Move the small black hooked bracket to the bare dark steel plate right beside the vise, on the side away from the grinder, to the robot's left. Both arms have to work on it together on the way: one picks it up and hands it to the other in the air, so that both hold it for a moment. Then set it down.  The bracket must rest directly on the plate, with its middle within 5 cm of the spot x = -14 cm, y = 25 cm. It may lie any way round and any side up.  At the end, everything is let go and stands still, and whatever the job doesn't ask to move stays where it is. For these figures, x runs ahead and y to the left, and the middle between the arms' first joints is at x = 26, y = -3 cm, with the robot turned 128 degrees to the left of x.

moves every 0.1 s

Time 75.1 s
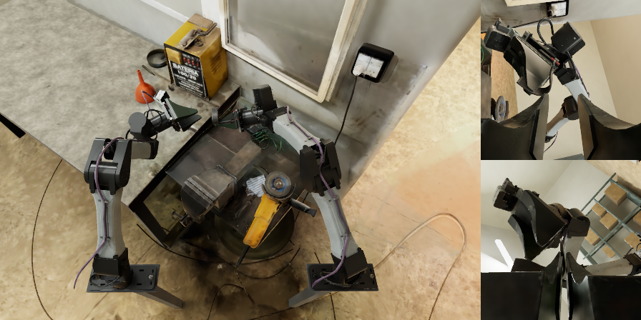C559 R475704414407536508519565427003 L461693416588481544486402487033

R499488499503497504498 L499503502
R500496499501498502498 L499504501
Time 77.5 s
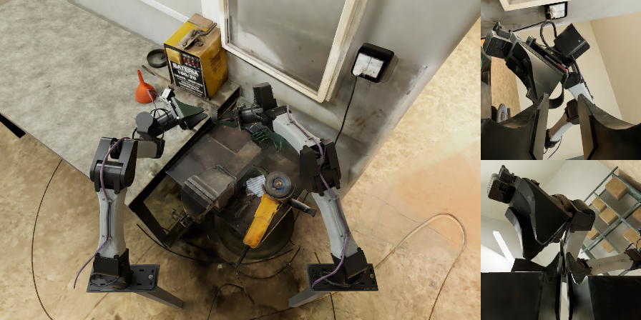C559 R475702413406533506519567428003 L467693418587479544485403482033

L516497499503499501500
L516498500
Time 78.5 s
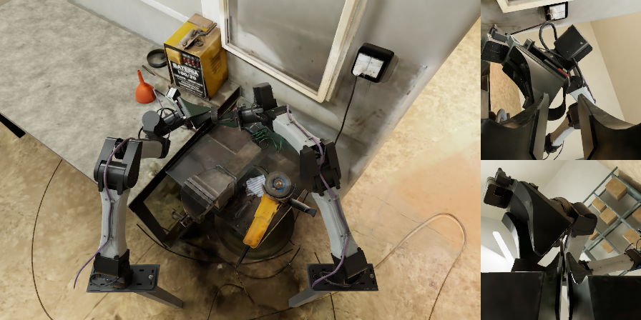C559 R475702413406534506519567428003 L472692418587478545486403481033

L507497499
L506498499
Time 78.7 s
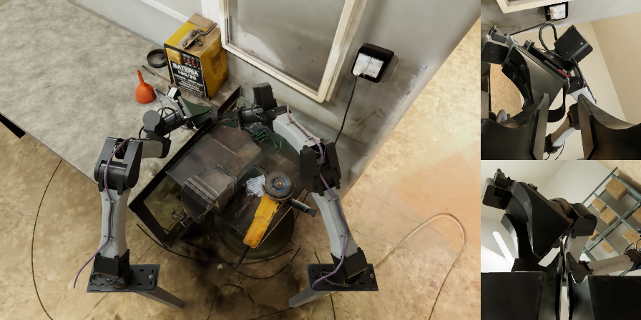C559 R475702413406534506519567428003 L473692418587479545486403481033

L504498499
L502497499
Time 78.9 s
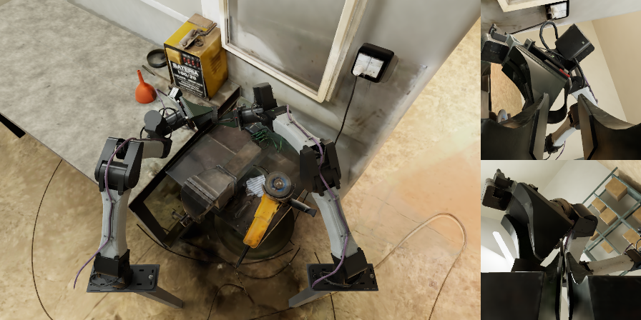C559 R475702413406534506519567428003 L474693418587479544486403481033

L500497500
L499497500
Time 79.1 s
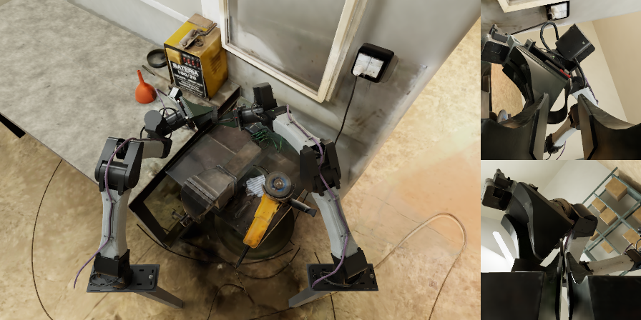C559 R475702413406534506519567428003 L474693418587479544487403481033

L500497499
L500497499
L500497499
L500497499
L500497499
L500497499
L500497499
L500497499501501499468
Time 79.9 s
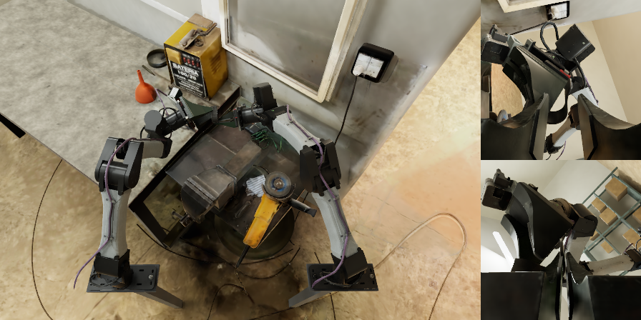C559 R475702413406534506519567428003 L474693418587479544487403481025

L500497499501501499468
L500497499501501500484
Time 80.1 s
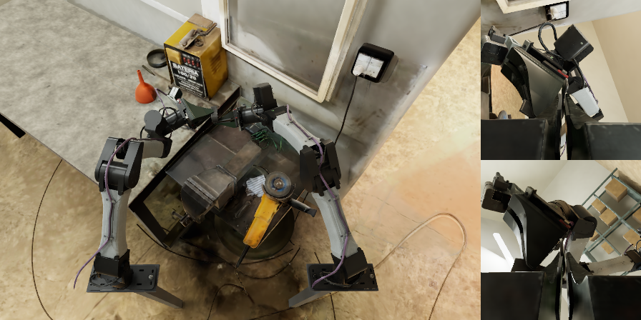C559 R475703414406534506519566428003 L474692418587479544486403480003

R499498499
R499498499
R500498500
R500498500
R500498500
R499498499
hold
R500498500501500501521
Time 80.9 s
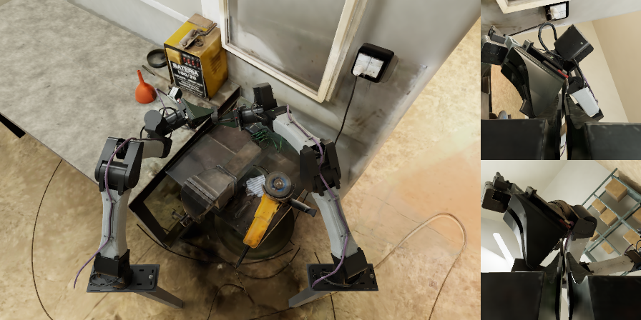C559 R475703414406534506519566428005 L474692418587479544487403480003

R500498500501500501521
R500499500501500501516
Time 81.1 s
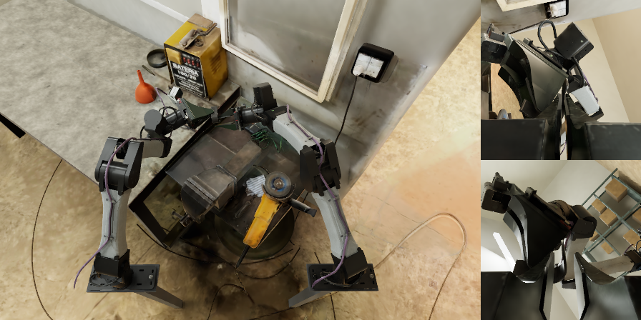C559 R475702414406534506519567428022 L474692418588479543487403479003

hold
hold
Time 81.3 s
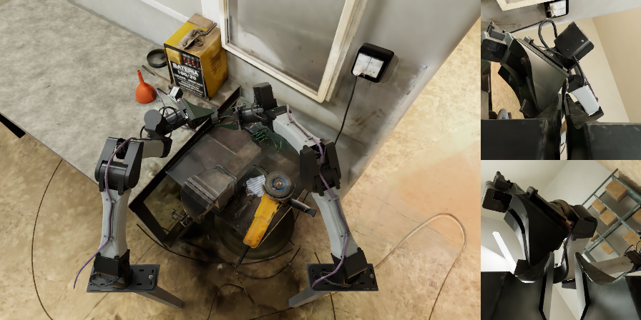C559 R475702414406533507519568429023 L474692418588479543487403479003

hold
R513499499 L484513499499498506499
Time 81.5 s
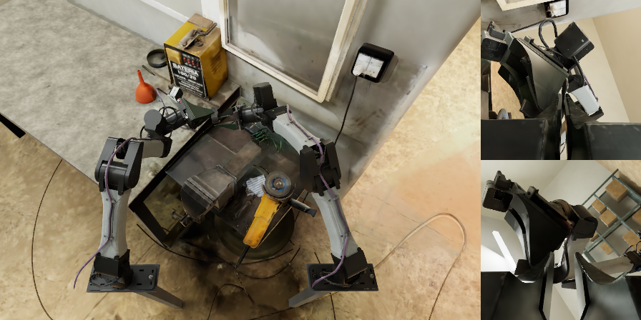C559 R475702414406533507519568429023 L474692418588479543487403479003

R526497500 L468526497498498513499
R533492499 L468541495497497524499
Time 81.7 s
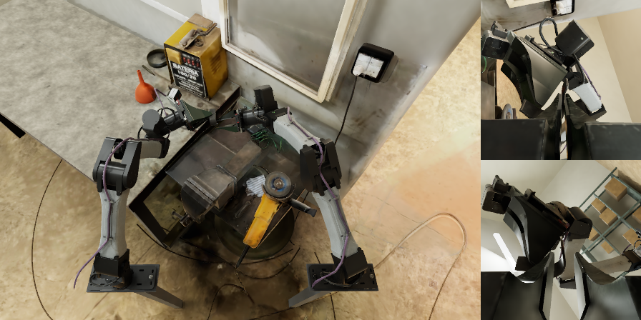C559 R477706414406534506519566427023 L470696417589485544492402481003

R539481501 L473548494498497531499
R535474498 L486553491498498536499
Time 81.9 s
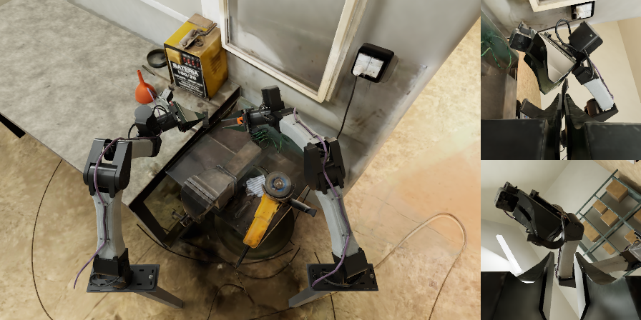C559 R484707416406534508518565427023 L465700418588497547507402482003

R528470493502497501500 L493561487497499538499
R520471490502497501500 L494571485495499540499
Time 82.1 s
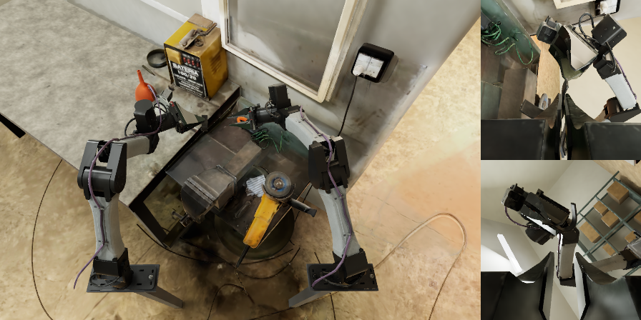C559 R488705417406534508518566427023 L464705417587512548523404483003

R517475489501497500500 L493575485493499541499
R510478489500497500500 L492572486494499542499
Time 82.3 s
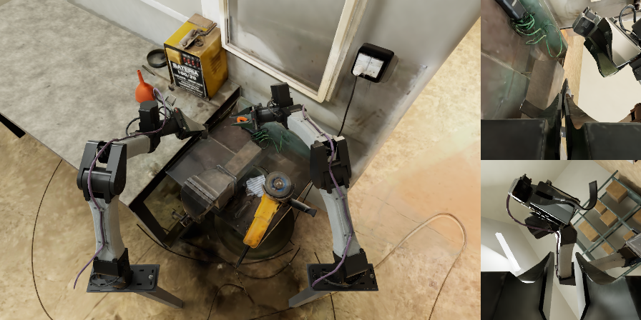C559 R490704417406534508518567428023 L464717416582531548541409488003

R508480490 L490563488496499542499
R506480491 L488557489498499541499
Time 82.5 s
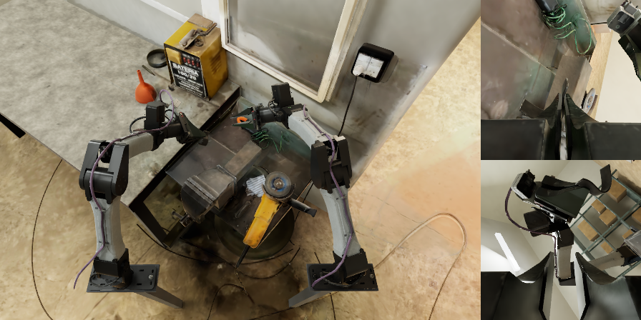C559 R490705416406534507519566428023 L463725415574547548557418491003

R504479492 L486556489497499541499
R504479493 L485555490497499542499
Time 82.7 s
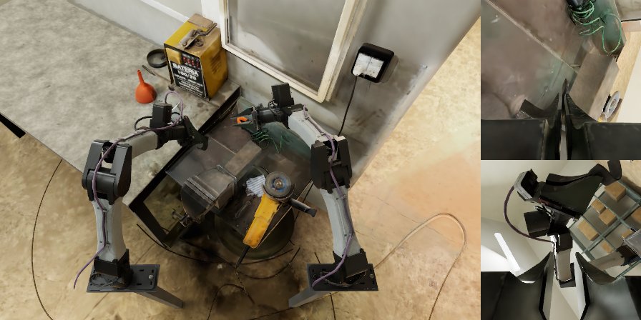C559 R491705416406534506519566427023 L463730414564560548571430493003

R504479493 L484555491496499542499
R504480494 L484558491495499542499
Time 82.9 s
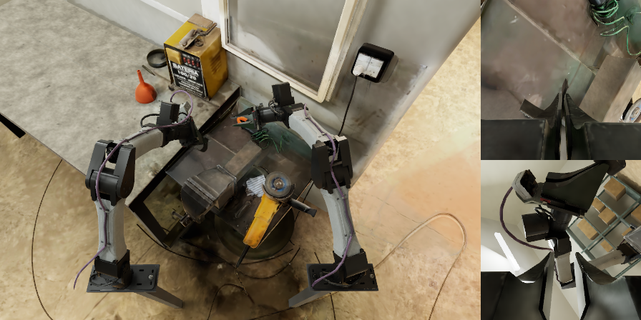C559 R491702415406534506520566427023 L463733414552570549582444492003

R503484496 L482564490493498543499
R502492498 L480567488491497544499
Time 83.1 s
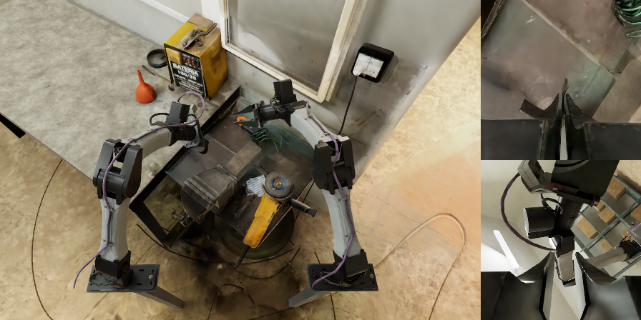C559 R492699415406533506519567429023 L463739414538578549591459494003

L479564487490497544499
R499505501 L478557488491497537499
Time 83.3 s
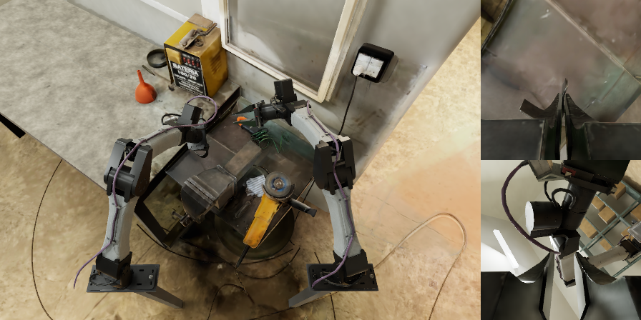C559 R492698414406534506520567428023 L464746414523585547597476496003

R499504502 L477553487492498530499
R499504502 L477547486493498521499
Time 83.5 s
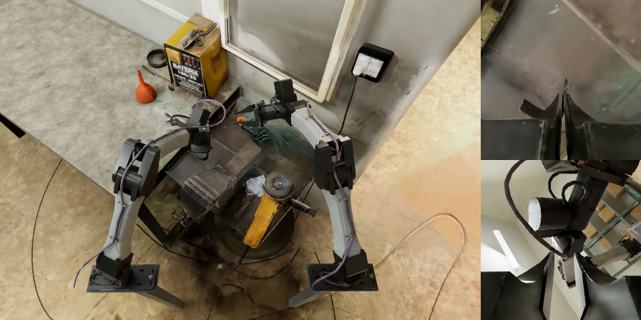C559 R492698414406534506520567428023 L463750413513588546599486498003

R499504502 L479541488494499515499
R499503502 L483532490495500511499
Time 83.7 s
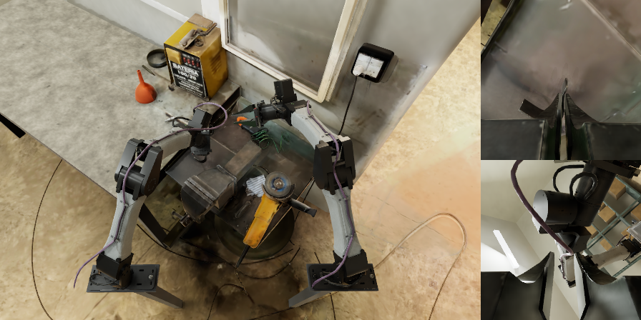C559 R492698414406534506520567428023 L461753413509589545600491499003

R499504502 L486527491495501509499
R499504502 L488525491495501507499
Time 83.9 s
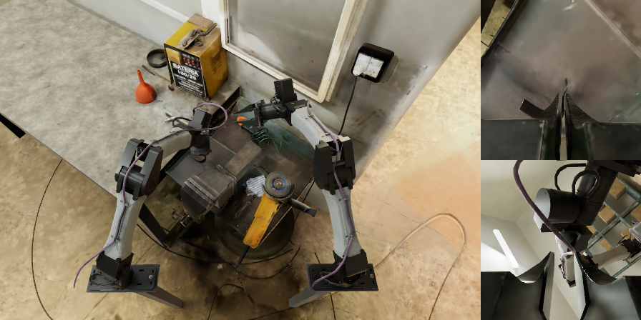C559 R492698414406533506520567429023 L461753413508589545600492500003

R499505501 L489525490495502507499
R499506501 L490525490495502507499
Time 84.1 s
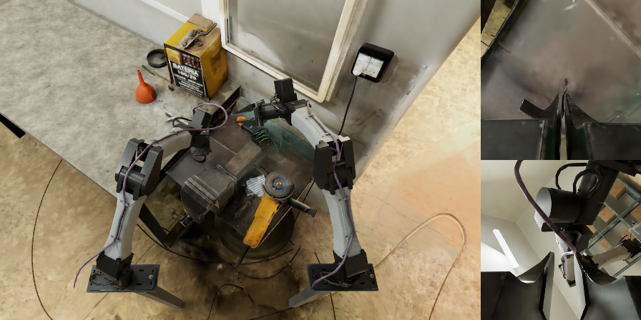C559 R492698414406533506520567429023 L461754413507589545600492500003

R500506501 L490524490495502507499
R499506501 L491522491495501506499
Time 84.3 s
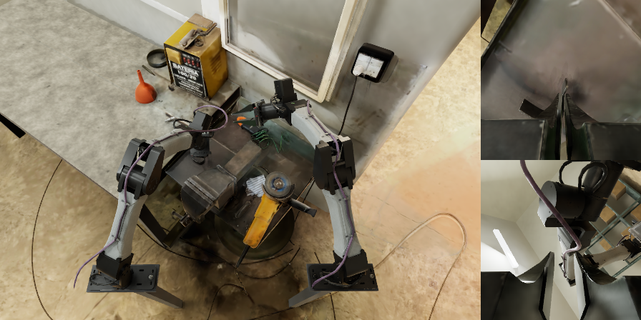C559 R492698414406533506520567429023 L459757412505590543600495499003

R500506501 L493514493496501504499
R500506501 L496505496
